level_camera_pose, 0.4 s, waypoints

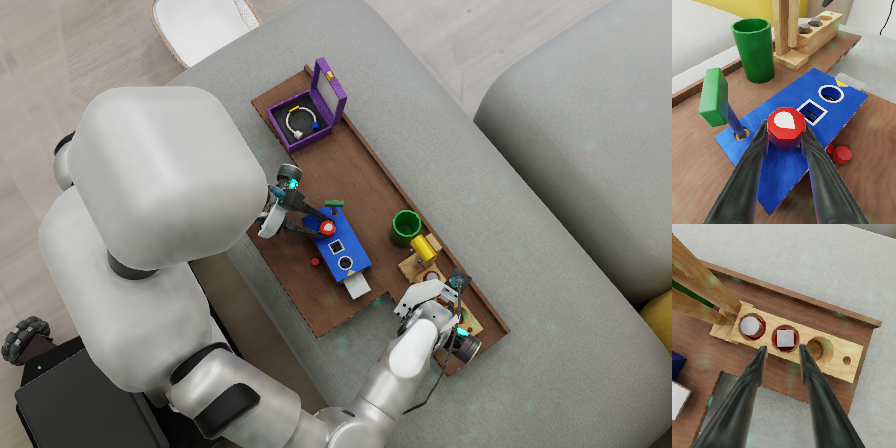R 176 1015 193, 37 78 51, 82 -1 -58, 26. L -20 1047 327, 91 33 -27, -28 -1 -96, 26. Camera 1145, 0 95 30, 100 0 0
R544754298537578551582499442026 L495762332591533473472499404026

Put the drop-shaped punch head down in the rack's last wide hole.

R535748300521567571574536443041 L495755332591533473472499404000
